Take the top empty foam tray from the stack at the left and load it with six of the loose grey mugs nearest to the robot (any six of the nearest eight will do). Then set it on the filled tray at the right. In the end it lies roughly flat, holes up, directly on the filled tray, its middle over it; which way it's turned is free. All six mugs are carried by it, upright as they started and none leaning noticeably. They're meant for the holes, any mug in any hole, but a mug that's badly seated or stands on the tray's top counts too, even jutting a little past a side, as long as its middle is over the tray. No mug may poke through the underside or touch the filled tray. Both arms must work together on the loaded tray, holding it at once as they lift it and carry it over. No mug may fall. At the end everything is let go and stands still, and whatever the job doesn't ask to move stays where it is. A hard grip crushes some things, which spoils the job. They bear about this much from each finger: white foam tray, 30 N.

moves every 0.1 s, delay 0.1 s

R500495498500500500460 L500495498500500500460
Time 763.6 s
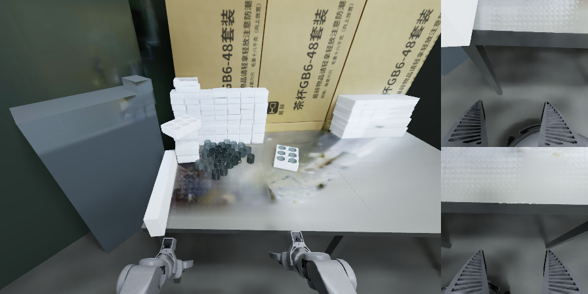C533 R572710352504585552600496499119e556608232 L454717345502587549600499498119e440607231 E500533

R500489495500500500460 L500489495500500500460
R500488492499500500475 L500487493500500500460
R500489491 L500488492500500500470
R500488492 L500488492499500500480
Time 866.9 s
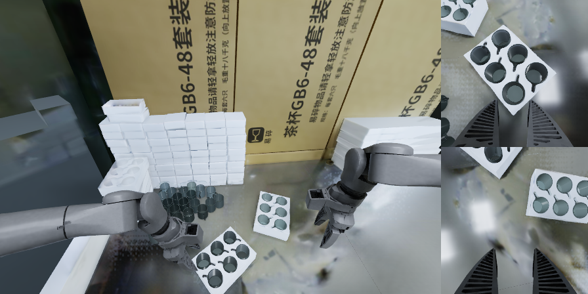C533 R586655341498600506517494598074e630546272 L477676330532594507496509401062e391553283 E500533

R398546497503492507500e466544538
R392543484502494509500e462550530
R398536473500496510500e462549519
R417526471499497509500e467541510
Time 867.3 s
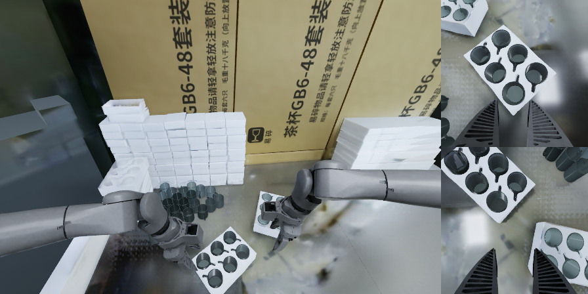C533 R547669343487598513509488599074e618561286 L477676330532594507495509401062e391553283 E500533

R447516477499498506500e478527504
R478508487e490513501
R495503496
hold
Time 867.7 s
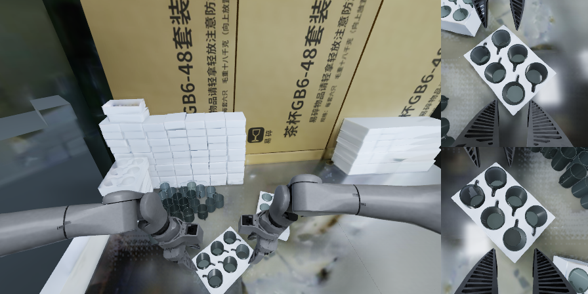C533 R529675336479597512508490599074e611571288 L477676330532594507495509401062e391553283 E500533

hold
hold
hold
R502504501499501499506 L499506501500500500518
R502508502499501499506 L499511502500500500518
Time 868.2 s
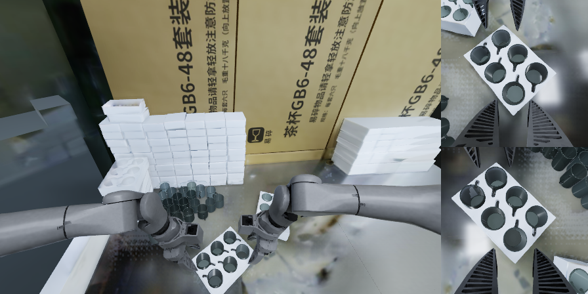C533 R529675336480597512508490599075e611571288 L477677330532594507496509401066e391554283 E500533

R501508501 L500511502500500500510
R500510499 L501510502
R499512498 L501510501
R498513497 L501512500
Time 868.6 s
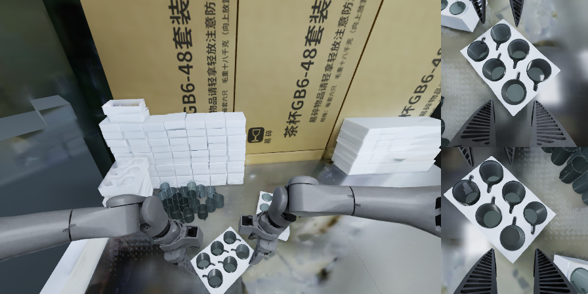C533 R530678338481597512509490599079e610572288 L477681330532594507496509400079e392556283 E500533

R498513498 L501512500
R498509499e499498503 L501508500
R498509499e499497504 L501507501
R498506504 L501508501
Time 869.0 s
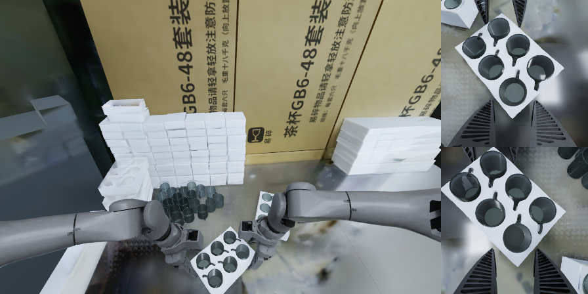C533 R530683336481598511509491599079e609573288 L477685330532594507496509400079e393558284 E500533

R498506502 L501508500
R498507500 L501508500
R498508499 L501507501
R499507499 L501506501
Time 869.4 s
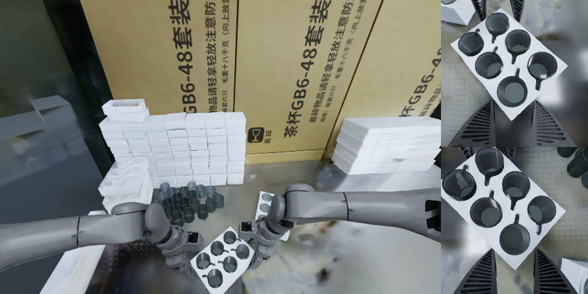C533 R530686337481597511509490599079e608573288 L477688330532594507496509400079e394559284 E500533

R499504499500499500495 L501503500500500500495
R499502499500499500495 L500501500500500500495
R498501499500500500495 L500500500500500500495
R498501499500500500495 L500500500500500500495
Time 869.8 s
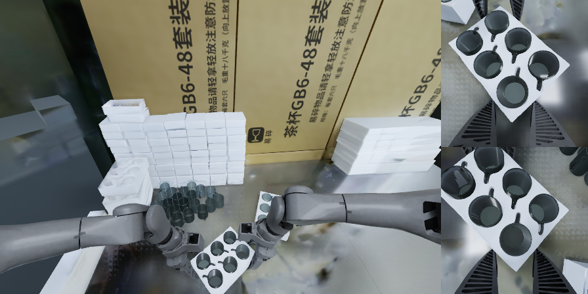C533 R530687337481597511509490599074e608574288 L477690330532594507496509400074e394560284 E500533

R499501499500500500495 L500500500500500500495
R500500500500500500495 L500500500500500500495
R500500500500500500495 L500499500500500500495
R500500500500500500495 L500499501500500500495
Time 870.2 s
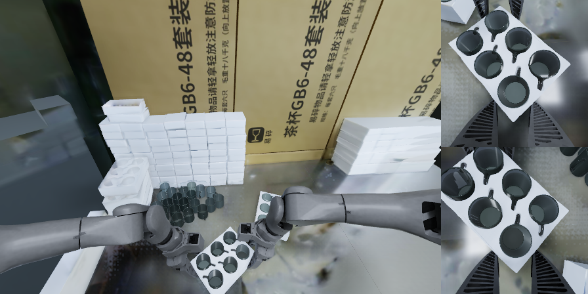C533 R529687337481597511509490599067e608574288 L477690330532594507496509400066e394560284 E500533

R500500500500500500495 L500500501500500500495
R500500500500500500495 L500500500500500500495
R500500500500500500495 L500500500500500500495
R500500500500500500495 L500500500500500500495
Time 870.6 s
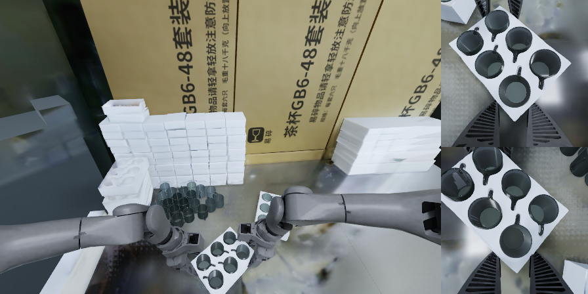C533 R529687337481597511509490599059e608574288 L477690330532594507496509400058e394560284 E500533

R500500500500500500495 L500500500500500500495
R500500500500500500495 L500500500500500500495
R500500500500500500495 L500500500500500500495
R500500499500500500495 L500500500500500500495
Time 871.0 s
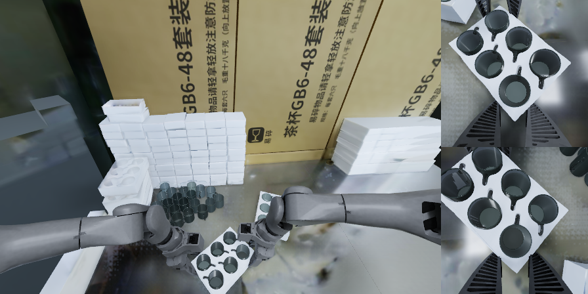C533 R529687337481597511509490599055e608574288 L477690330532594507496509400054e394560284 E500533

R500500500500500500495 L500500500500500500508
R499500500500500500508
hold
hold
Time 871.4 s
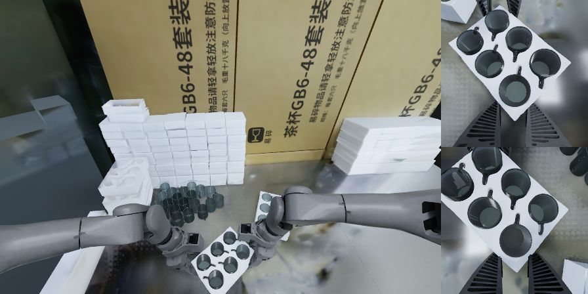C533 R530687337481598511509490599053e608574288 L477690330532594507496509400053e394560284 E500533

R499499500 L501498500
R499497500 L501497500
R499493500 L500493500
R499489500 L500489501
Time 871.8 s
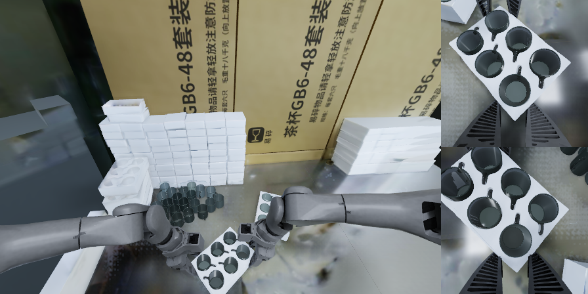C533 R530687337481598511509490599053e608574288 L477689330532595507496509400053e394560284 E500533

R499485502 L501486502
R499484501 L501485502
R499488501 L501489501
R499494501e503492504 L501495501
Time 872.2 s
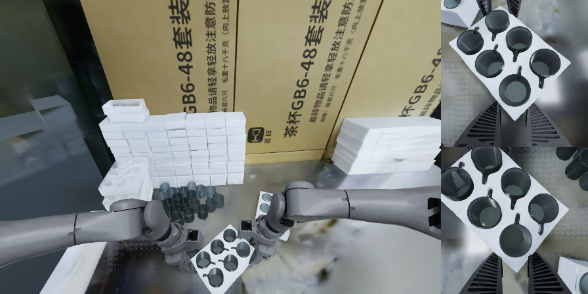C533 R530682337481598512509490599053e609572289 L477684330532595507496509400053e393558284 E500533

R499497500e502494504 L501498501
R498497503 L501498501
R498498502
R498499502
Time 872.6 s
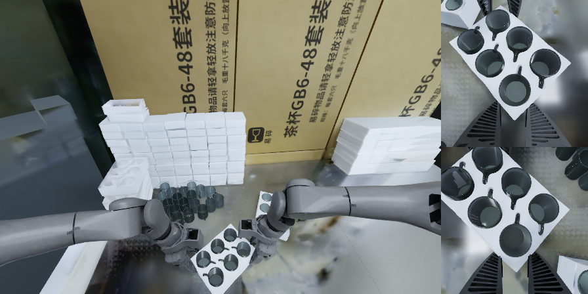C533 R530681337481598511509490599053e609571290 L477684330532595507496509400053e393557284 E500533

R498499501
R498499501
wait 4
R502496502 L504496503
R505491505 L507492505
R508489507 L510489507
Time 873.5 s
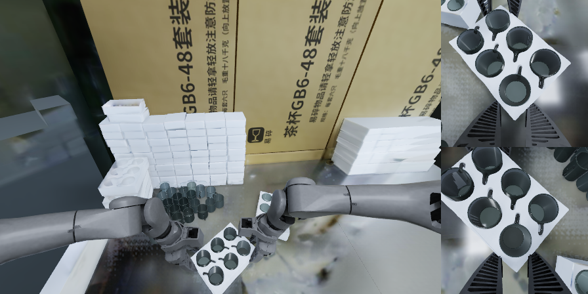C533 R530680338481598511509490599053e610570290 L477683331532595507496509400053e393557284 E500533

R508490507 L510489507
R509490507 L510489507
R509490507 L511489507
R508490507 L510490507
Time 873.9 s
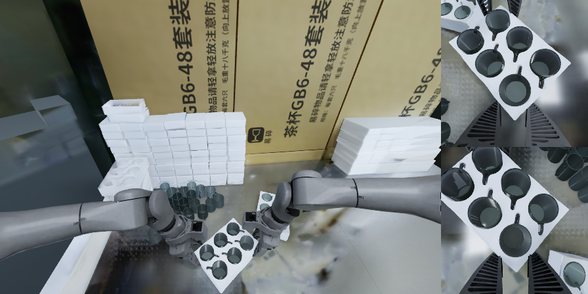C533 R533676340481598511509490599053e612567290 L481678334532595507496509400053e394556287 E500533

R509491507 L511491507
R509492507 L511492507
R510492508 L512492508
R510492509e506488501 L512492509
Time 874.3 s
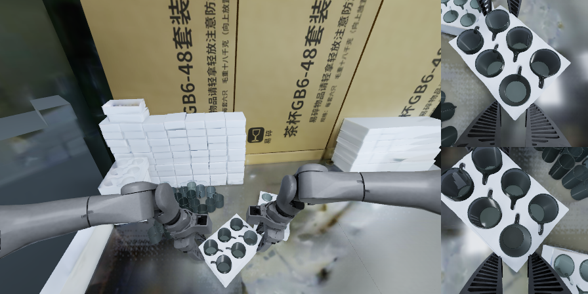C533 R537672343481598511509490599053e614563290 L484675337532595507496509400053e396556290 E500533

R510493509 L512492509
R509491510 L511492510
R509493508 L511493509
R510496509 L512495509
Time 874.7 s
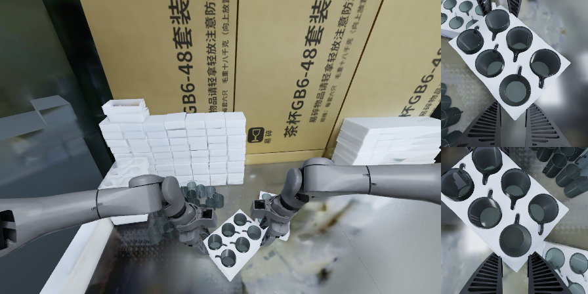C533 R541669347481598511509490599053e616560290 L488672340532595507496509400053e399557293 E500533

R511498509 L513498509
R512499509 L513499510
R512500509 L513499510
R511500509 L513499510
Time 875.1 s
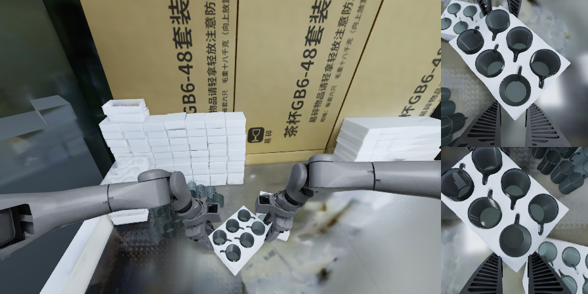C533 R545668350481598511509490599053e617558290 L492671344532594507497508400053e403557296 E500533

R511500509 L513500510
R511500509 L513500510
R511500509 L512500510
R511500509 L513500510
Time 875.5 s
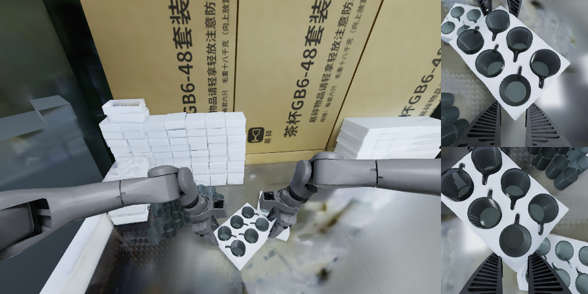C533 R550668354481598512509490599053e618557290 L497671348532594507497508400053e407558300 E500533

R511500509 L513500510
R511500509 L513500510
R511500509 L513500510
R512500509 L513500510
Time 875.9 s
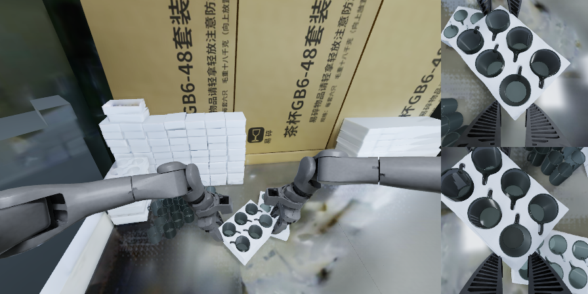C533 R554668358481598512509490599053e618556289 L501671352532595507497508400053e412559303 E500533

R511500508 L513500509
R511501508 L513500510
R512501508 L513500510
R512500509 L514500510
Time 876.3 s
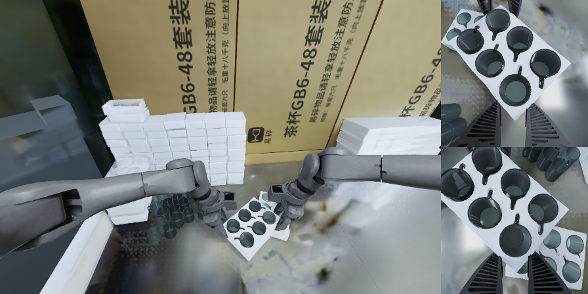C533 R558668362481597512509490599053e619555289 L506671355532595507497508400053e416559306 E500533

R512500509 L514500510
R512501509 L513500510
R512501509 L513500510
R511501508 L513500510
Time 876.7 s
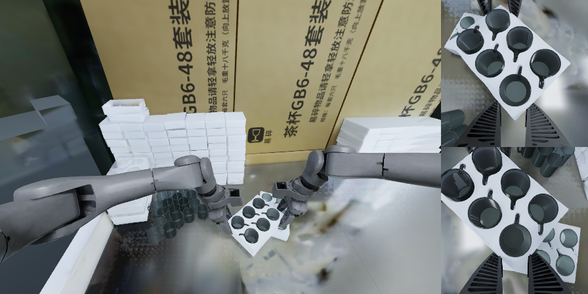C533 R563668366481597512509490599053e619555289 L510671359532595507497508400053e422559309 E500533

R511501508 L513500510
R511501509 L512500510
R511501509 L513500510
R511501509 L513500511
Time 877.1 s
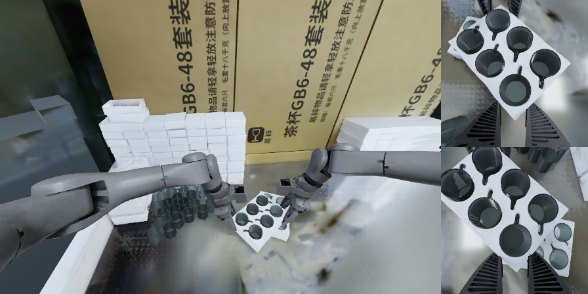C533 R568668370481597512509490599053e618555290 L515671363532594507497508400053e427559311 E500533

R512501509 L513500510
R511501509 L513500510
R511501508 L512500510
R511500509 L512500510
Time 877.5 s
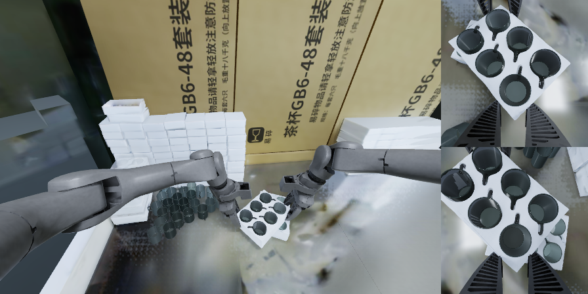C533 R572668373481597512509490599053e618555291 L519671367532594507497508400053e433558314 E500533

R511500509 L512500511
R511500510 L512500511
R511500510 L512500511
R511500510 L513500511
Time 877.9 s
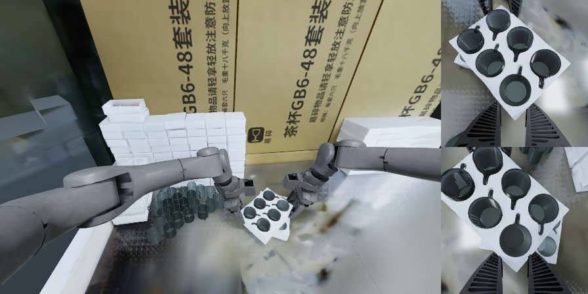C533 R577668377481597511509490599053e616555292 L524671370532594507497508400053e439557315 E500533

R511500510 L512500511
R510501509 L512500510
R510502509 L512500510
R510503508 L512501509
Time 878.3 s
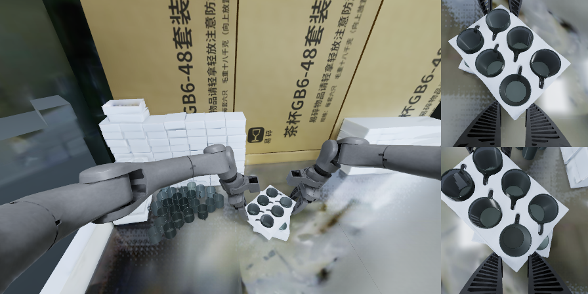C533 R581667381481597512509490599053e615556294 L528671375532594507497508400053e446556317 E500533

R511504508 L512502509
R511504508 L512502510
R511504508 L512502510
R510504508 L512502510
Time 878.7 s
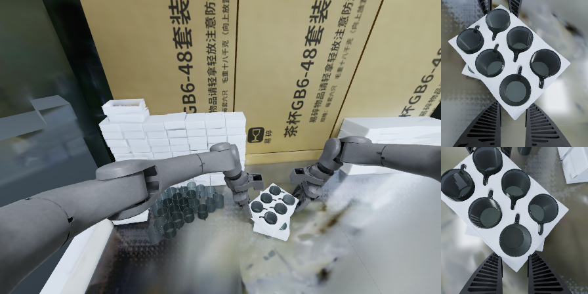C533 R586668385481597512509490599053e612557296 L533671378532594507497508400053e454555317 E500533

R510504507 L511502509
R505507504 L507505505
R501510500 L503508501
R499510498 L500508500
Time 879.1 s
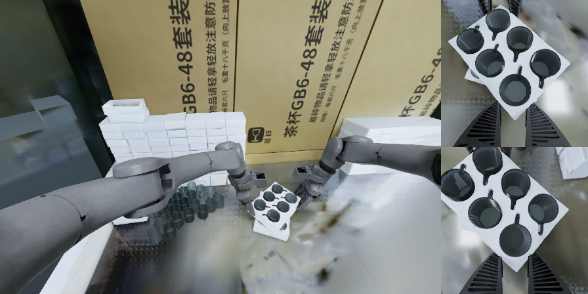C533 R589669388481597512509490599053e609559298 L536673381532594507497508400053e461553317 E500533

R499508499 L500507500
R499507499 L500506500
R500506499 L501505500
R500504500500500501528 L501503500501501501528
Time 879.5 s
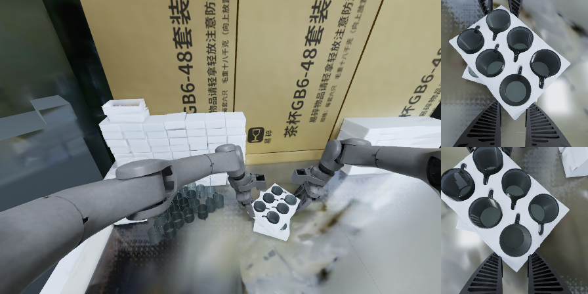C533 R589672387481598511509490599053e608560298 L536675381532594507497508400053e462554316 E500533

R499503500500500501528 L500502500501501501528
R500503499499501500515 L499502500501500500515
R501502498 L497502501
R501502498 L495504501
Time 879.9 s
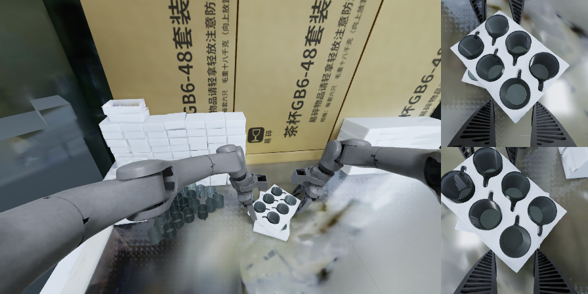C533 R588672388480597511508490599079e607561298 L538675381533594507496509401079e463554316 E500533

R502502498 L497502501e504499500
R502501499
R502495500 L500493502
R501488500 L499488501
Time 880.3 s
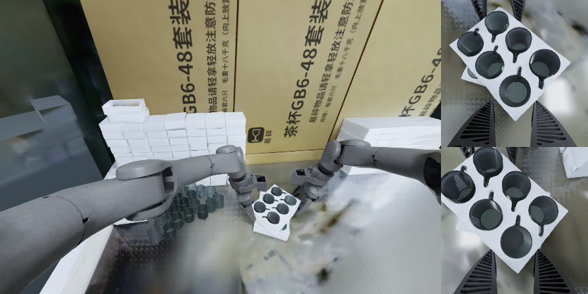C533 R588672387480597511509491599079e607560298 L537675381532594508496510401079e462554317 E500533

R501486502 L499488500
R501485502 L499488500
R501484502 L499487499
R502483502 L499486499
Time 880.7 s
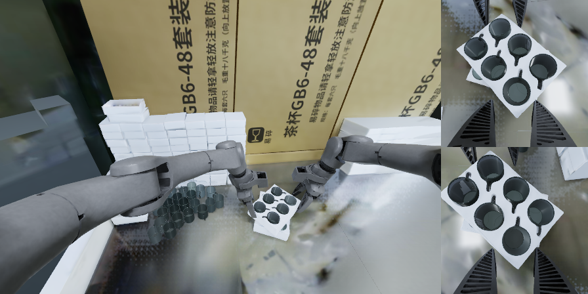C533 R588668387480597511509491599079e610558298 L537670381532594508496510401079e459552317 E500533

R502486502 L499489499
R502486502 L499488500
R502485501 L499486499
R502484502 L500485499
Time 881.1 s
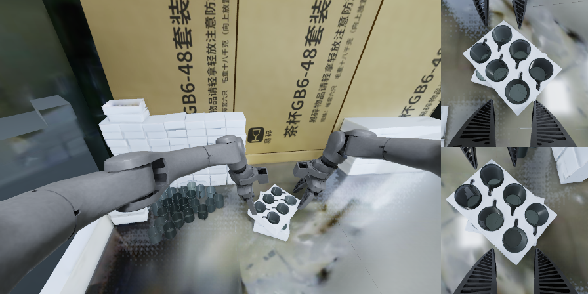C533 R588662387480597511509491599079e612555297 L537665381532594508496510401079e457550318 E500533

R502484502 L499486499
R502484502 L499486499
R502485502 L499488499
R502491501 L499494499
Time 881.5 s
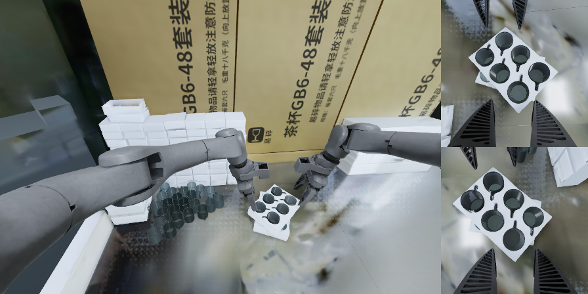C533 R588657387480597511509491599079e613553297 L537659382532594508496510401079e455548319 E500533

R503496501 L499498498
R503499501 L500500498
R502499502 L500501498
R502499502 L500501498
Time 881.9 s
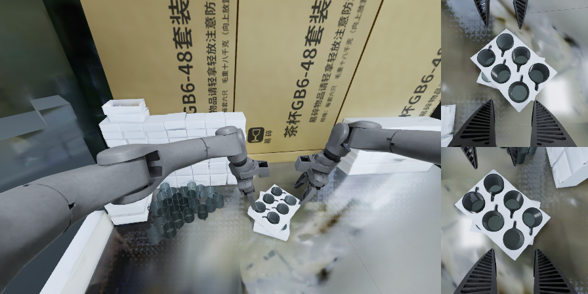C533 R588655387480597511509491599079e614552297 L536658382532594508496510401079e454547319 E500533

R502499501 L501501497
hold
hold
hold
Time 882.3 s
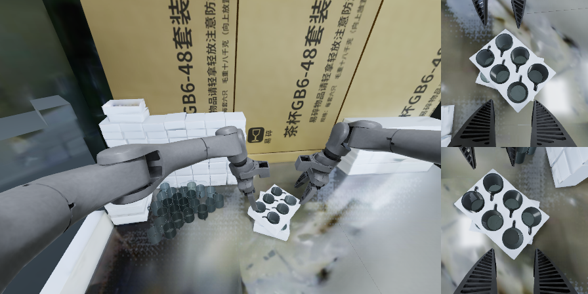C533 R588655388480597511509491599079e614552297 L537658381532594508496509401079e454547319 E500533

hold
hold
hold
hold
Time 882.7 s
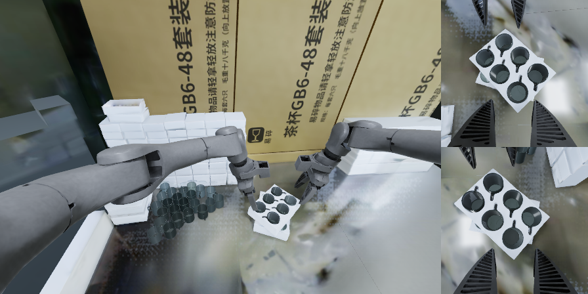C533 R588655387480597511509491599079e614552297 L537658381532594508496510401079e454547319 E500533

hold
hold
hold
hold
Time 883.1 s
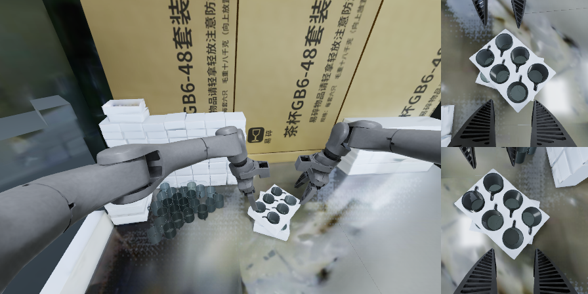C533 R589655387480597511509491599079e614552297 L537658381532594508496510401079e454547319 E500533

hold
hold
hold
hold
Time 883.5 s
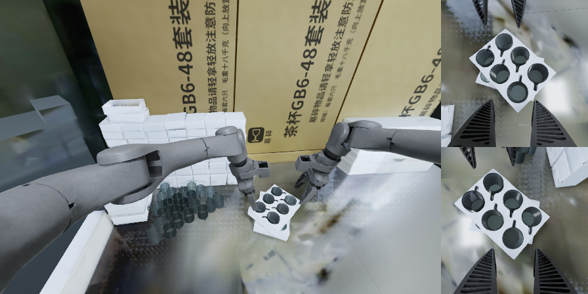C533 R589655387480597511509491599079e614552297 L537658381532594508496510401079e454547319 E500533

done
